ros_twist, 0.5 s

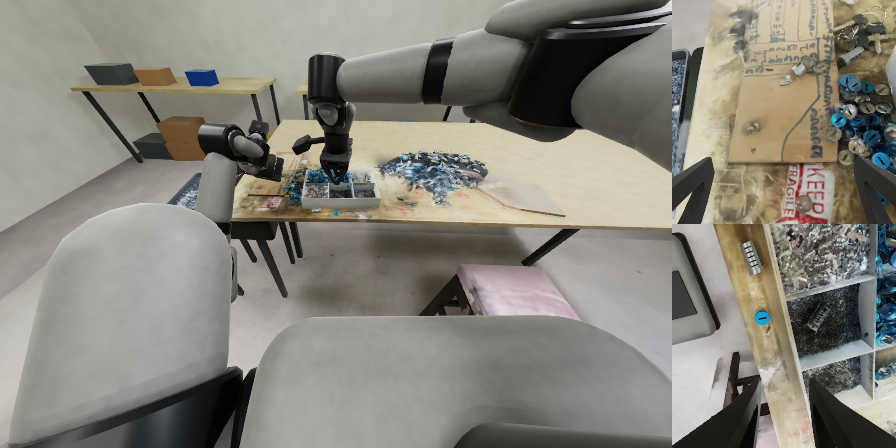R 527 49 133, 14 -3 -99, 97 -20 14, 30. L 595 279 116, 74 11 -66, -3 -98 -20, 89. Base. Camera 64 58 418, 70 -1 -71, -1 -100 0

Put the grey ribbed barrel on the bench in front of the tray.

right_twist: {linear: {x: 0.000, y: 0.000, z: 0.000}, angular: {x: 0.00, y: 0.00, z: 0.00}}
right_gripper: {position: 0.029}
left_twist: {linear: {x: 0.000, y: 0.000, z: 0.000}, angular: {x: 0.00, y: 0.00, z: 0.00}}
left_gripper: {position: 0.089}
cmd_vel: {linear: {x: 0.049, y: 0.003}, angular: {z: 0.000}}
